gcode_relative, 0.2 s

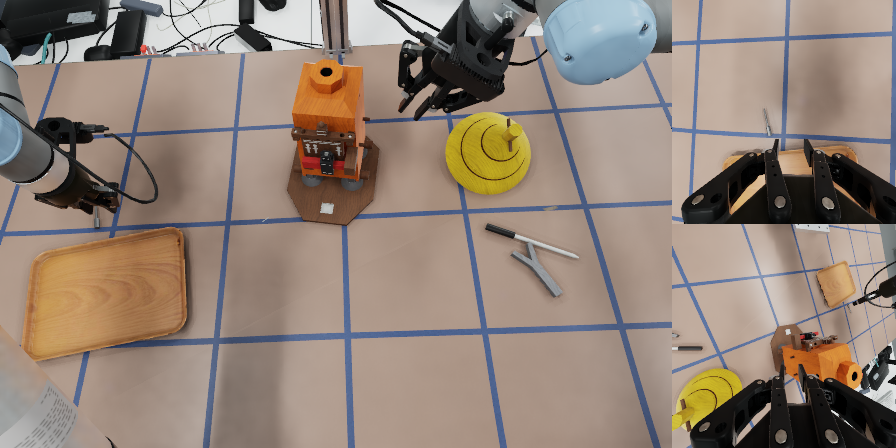R 598 -119 276, 1 43 -90, 31 85 42, 25. L 556 460 88, 15 8 -99, 2 -100 -8, 42. Camera 166 -19 798, 42 4 -91, -3 -100 -5

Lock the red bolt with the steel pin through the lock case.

T1 G91 G1 X0.0 Y0.0 Z0.0 A0.0 B0.0 C0.0 S24.4
T2 G91 G1 X0.2 Y8.6 Z-2.5 A-0.8 B1.1 C2.1 S42.1
